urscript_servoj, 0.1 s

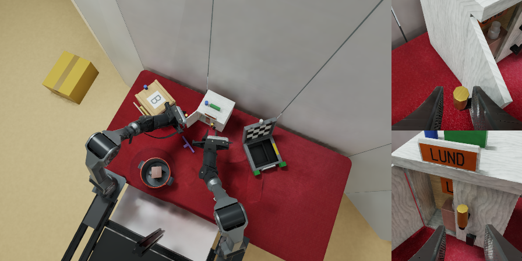R joints 45 111 -52 45 -36 -29, 411 -31 145, 86 28 -42, 31 -95 0, 31. L joints -12 109 -55 62 -23 -45, 442 123 122, 63 -49 -60, -62 -78 -1, 23. Camera 99 -110 1290, 24 13 -96, 42 -91 -1
servoj([0.7893, 1.9298, -0.9058, 0.7785, -0.6262, -0.5137]) # right
rq_move(177) # right
servoj([-0.2060, 1.9006, -0.9514, 1.0807, -0.4008, -0.7856]) # left
rq_move(196) # left

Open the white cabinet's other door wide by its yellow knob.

servoj([0.7925, 1.9408, -0.9128, 0.7930, -0.6325, -0.5217]) # right
rq_move(179) # right
servoj([-0.1859, 1.8528, -0.9074, 1.1223, -0.4158, -0.8153]) # left
rq_move(194) # left
